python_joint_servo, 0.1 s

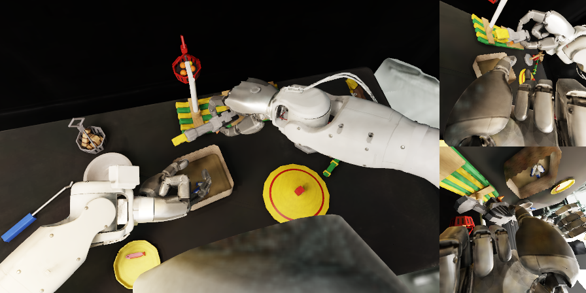R joints 89 -39 -12 81 -92 -8 3, 535 -37 142, 12 47 -87, -93 -26 -27, 27, tips -54 -73 200, -52 -110 200, -28 -75 100, -8 -78 94, 10 -86 82. L joints 53 -55 22 104 116 -44 -15, 421 43 166, 77 -63 -14, -63 -77 0, 35, tips -48 74 196, -47 118 196, -26 77 97, -6 80 93, 13 86 84. Camera 180 34 788, 41 -8 -91, -20 -98 0
right.servo_j([1.546, -0.683, -0.215, 1.412, -1.608, -0.145, 0.053])
right.gripper.move(0.027)
right.move_thumb(-0.054, -0.073, 0.200)
right.move_index(-0.052, -0.110, 0.200)
right.move_middle(-0.028, -0.075, 0.100)
right.move_ring(-0.008, -0.078, 0.094)
right.move_little(0.010, -0.086, 0.082)
left.servo_j([0.924, -0.967, 0.385, 1.809, 2.020, -0.761, -0.260])
left.gripper.move(0.035)
left.move_thumb(-0.048, 0.074, 0.196)
left.move_index(-0.047, 0.118, 0.196)
left.move_middle(-0.026, 0.077, 0.097)
left.move_ring(-0.006, 0.080, 0.093)
left.move_little(0.013, 0.086, 0.084)

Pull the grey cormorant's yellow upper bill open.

right.servo_j([1.342, -0.678, -0.093, 1.251, -1.419, -0.184, 0.167])
right.gripper.move(0.000)
right.move_thumb(-0.054, -0.072, 0.200)
left.gripper.move(0.037)
left.move_index(-0.046, 0.117, 0.196)
